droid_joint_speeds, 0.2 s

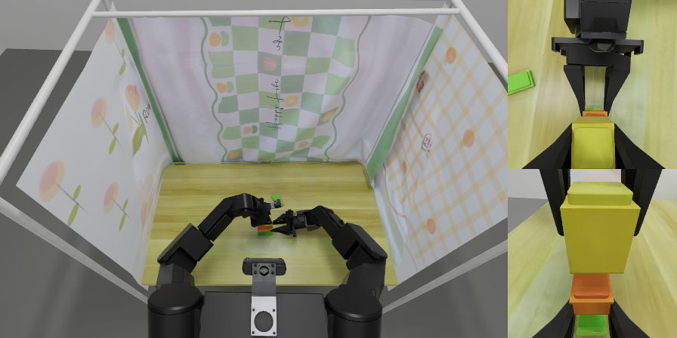R joints -41 23 59 -53 -2 62 -36, 418 -40 52, -10 96 -25, 99 10 0, 28. L joints 37 -15 -45 83 46 -40 -72, 419 -22 126, 6 -53 -84, -99 -13 1, 31. Camera -99 4 1249, 56 3 -83, 2 -100 -2

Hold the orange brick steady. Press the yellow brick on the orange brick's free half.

[0.00, 0.00, 0.00, 0.00, 0.00, 0.00, 0.00, 1.00, 0.06, -0.03, -0.20, -0.03, -0.03, 0.09, 0.16, 0.80]
